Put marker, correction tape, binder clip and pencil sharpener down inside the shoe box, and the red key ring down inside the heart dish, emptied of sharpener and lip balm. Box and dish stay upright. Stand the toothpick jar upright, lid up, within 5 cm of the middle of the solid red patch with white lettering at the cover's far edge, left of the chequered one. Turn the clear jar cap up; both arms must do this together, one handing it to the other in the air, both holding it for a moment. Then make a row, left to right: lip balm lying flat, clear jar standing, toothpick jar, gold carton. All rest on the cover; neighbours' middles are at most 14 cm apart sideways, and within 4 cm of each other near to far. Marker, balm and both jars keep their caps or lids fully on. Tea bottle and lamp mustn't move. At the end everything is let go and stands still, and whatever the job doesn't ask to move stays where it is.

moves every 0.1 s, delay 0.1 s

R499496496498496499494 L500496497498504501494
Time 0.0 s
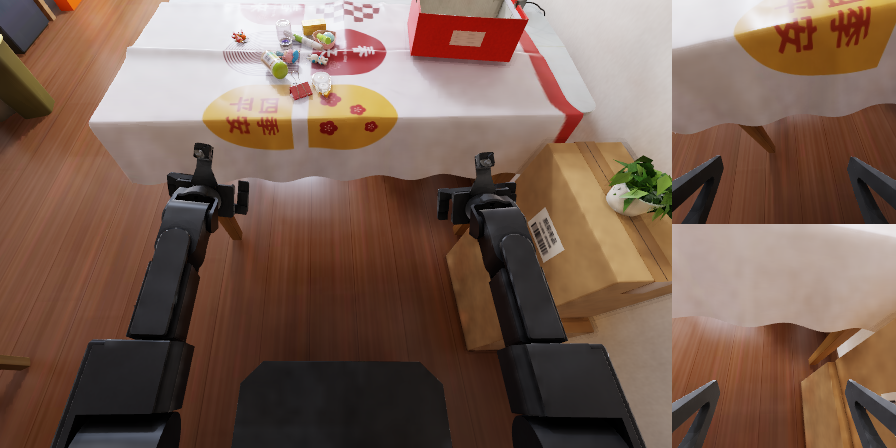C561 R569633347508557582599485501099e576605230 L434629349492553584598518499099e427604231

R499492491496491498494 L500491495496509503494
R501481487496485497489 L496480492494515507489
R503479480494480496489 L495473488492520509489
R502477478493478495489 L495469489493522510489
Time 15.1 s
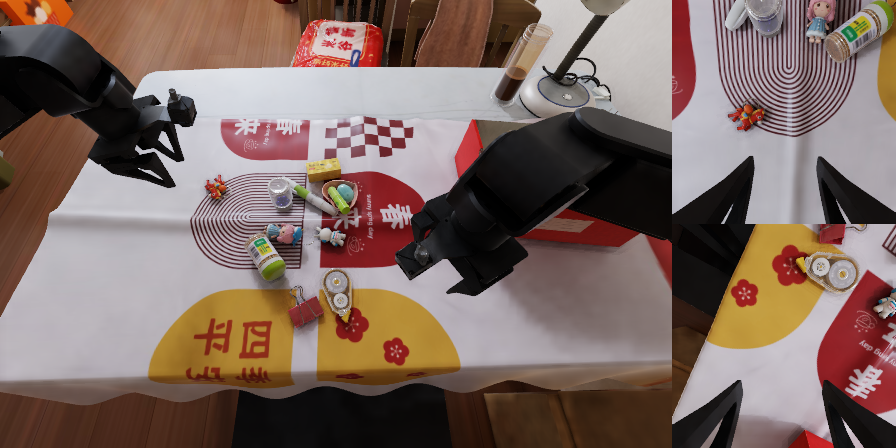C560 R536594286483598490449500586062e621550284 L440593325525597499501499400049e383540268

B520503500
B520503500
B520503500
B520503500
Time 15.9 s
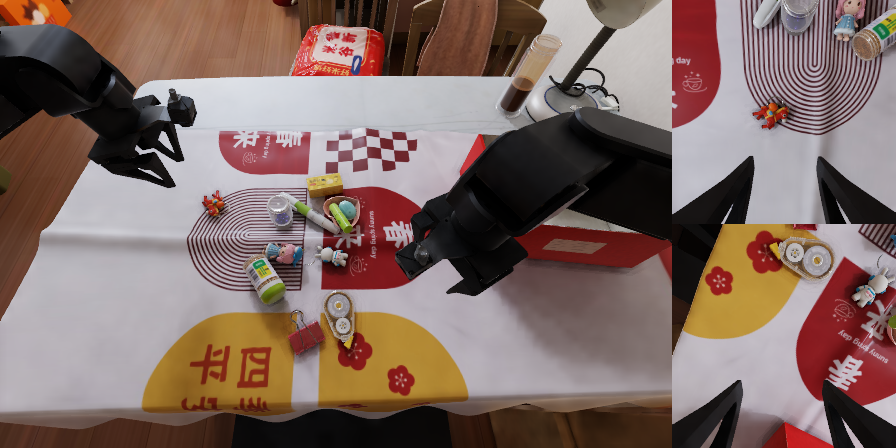C561 R535594287482598490450500587062e619550283 L440593327525597499500499400049e381541271

B506502500
hold
hold
hold
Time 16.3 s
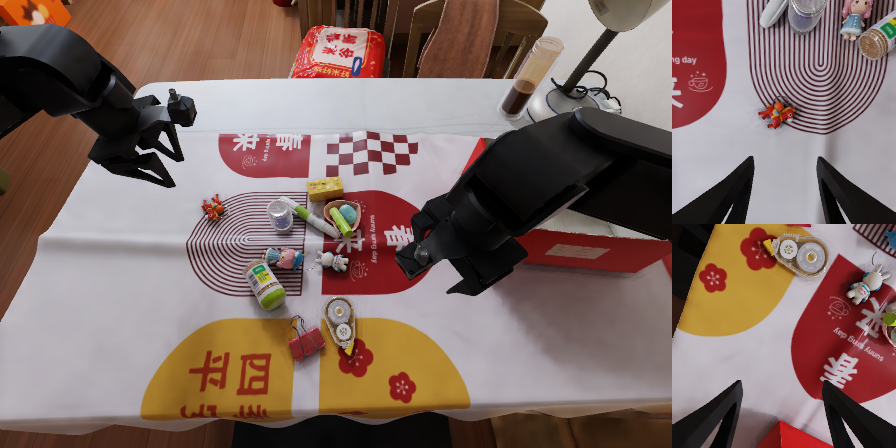C561 R532593288482598490450500587062e615550285 L436592328525597499500499400049e378540272

hold
R495501499501496500500
R490502498502491500500
R481504496502483499500e476490527
R475506497504479498500e467485536
R476506500506477497500
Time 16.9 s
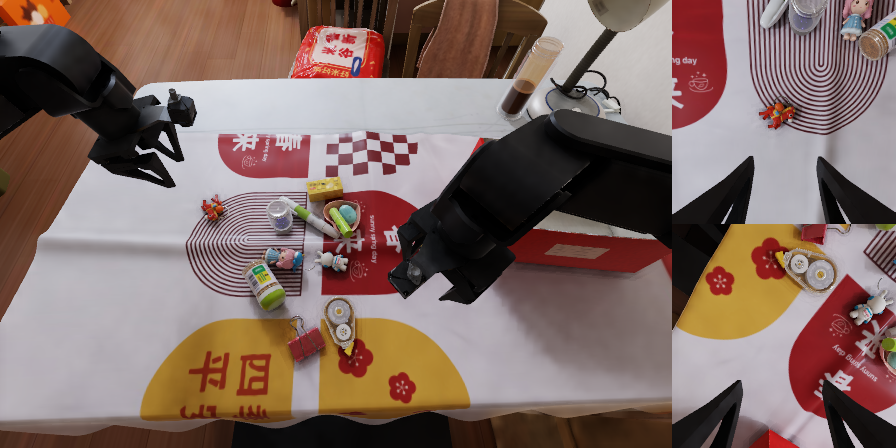C561 R527594286484598489436498577062e610549290 L436592328525597499500499400049e378540272

R474508495504476497500
R474509495504476497500e456488532
R473507498505476498500e454480532
R477505500506476497500
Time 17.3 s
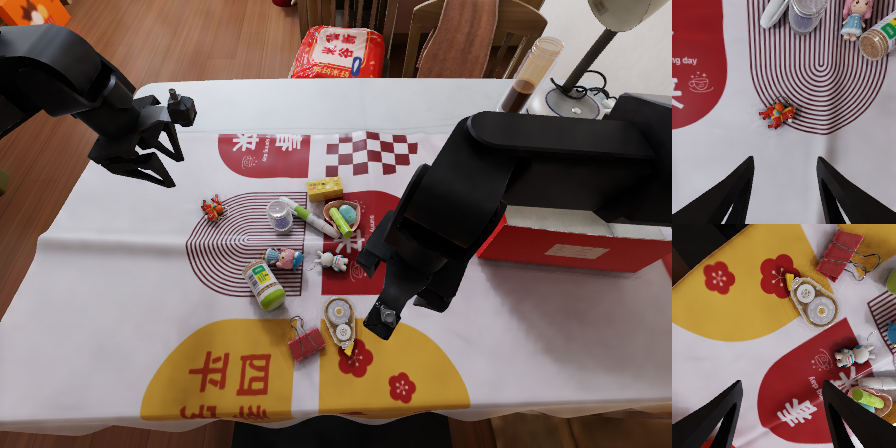C561 R517597283490599491413496550062e594545302 L436592328525597499500499400049e378540272

R475507497505477497500
R473508495504477497500e449488520
R473508497505476497500e447483518
R477507501506478497500
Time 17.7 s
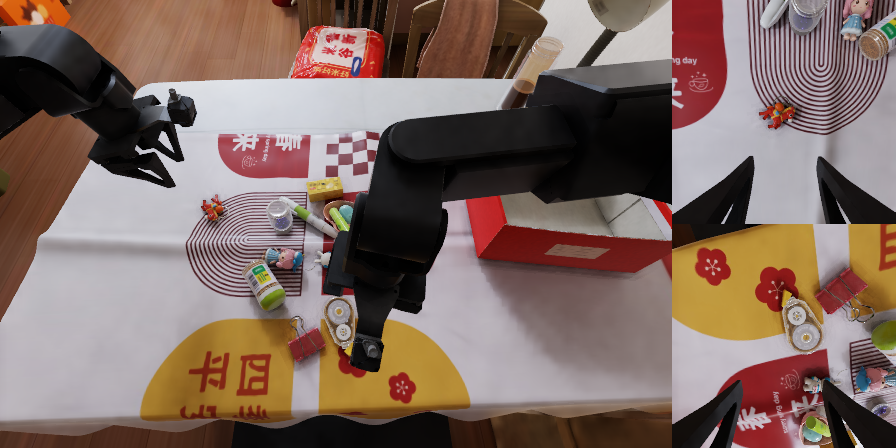C561 R508599281496600495401497516062e576541311 L436592328525597499500499400049e378540272

R478510498504481498500
R483520496502488498500e471508501
R487529494500493499500e479517497
R496530495499497498500
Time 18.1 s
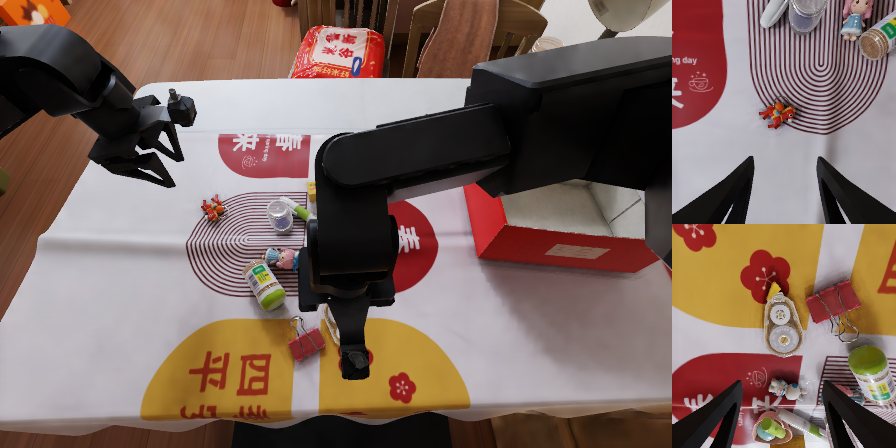C561 R501604282498600501400498492062e563540314 L436592328525597499500499400049e378540272

R498528495
R498518496
R497507497
R497500501e498497501
